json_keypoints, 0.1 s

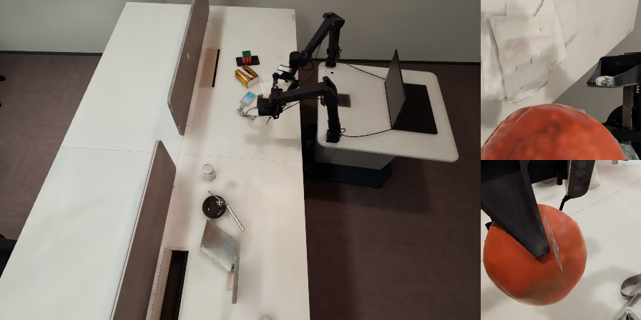R 338 125 173, 39 90 -18, 88 -42 -23, 85. L 359 189 169, 2 -87 -50, 3 -50 87, 72. Camera 421 1155 1258, 6 -45 -89, -99 -14 0
{"right": {"points": [291.6, 17.0, 194.1, 292.3, 147.6, 185.0, 384.2, 103.3, 160.4]}, "left": {"points": [356.4, 293.0, 229.4, 360.7, 166.3, 209.1, 357.5, 211.9, 129.8]}}

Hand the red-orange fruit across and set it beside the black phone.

{"right": {"points": [292.3, 27.2, 193.4, 293.6, 158.0, 184.3, 386.0, 112.4, 159.6]}, "left": {"points": [356.5, 292.6, 230.4, 360.0, 175.7, 193.2, 358.5, 201.3, 148.4]}}
